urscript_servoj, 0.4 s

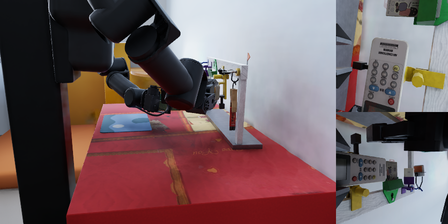R joints -25 -64 71 -103 46 -7 -36, 380 -129 164, 58 81 0, 0 0 100, 53. L joints -1 10 -60 -83 14 -19 52, 379 -49 97, 99 -8 -14, -6 -98 16, 34. Camera 73 -1070 334, 15 96 -24, 99 -15 0
servoj([-0.4419, -1.1255, 1.2448, -1.7904, 0.7966, -0.1184, -0.6351]) # right
rq_move(129) # right
servoj([-0.0250, 0.1828, -1.0545, -1.4525, 0.2500, -0.3396, 0.9118]) # left
rq_move(173) # left

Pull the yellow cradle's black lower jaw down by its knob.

servoj([-0.4420, -1.1270, 1.2448, -1.7921, 0.7979, -0.1183, -0.6366]) # right
rq_move(226) # right
servoj([-0.0886, 0.1495, -1.1085, -1.3643, 0.1934, -0.3377, 0.9851]) # left
